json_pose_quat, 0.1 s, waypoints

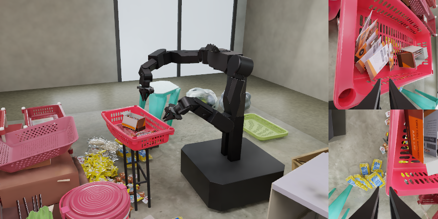R 490 -216 151, 11 -2 -99, 97 21 10, 15. L 467 158 140, 61 -44 -65, 16 -74 65, 13. Camera 1013 1695 797, -31 -89 -34, -94 33 0
{"right": {"position": [0.490, -0.216, 0.151], "rotation": [0.049, 0.626, 0.778, 0.025], "gripper": 0.015}, "left": {"position": [0.467, 0.158, 0.140], "rotation": [0.308, 0.890, 0.188, 0.279], "gripper": 0.013}}

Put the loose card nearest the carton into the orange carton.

{"right": {"position": [0.492, -0.215, 0.153], "rotation": [0.050, 0.624, 0.779, 0.027], "gripper": 0.016}, "left": {"position": [0.498, 0.112, 0.102], "rotation": [0.338, 0.908, 0.171, 0.179], "gripper": 0.012}}
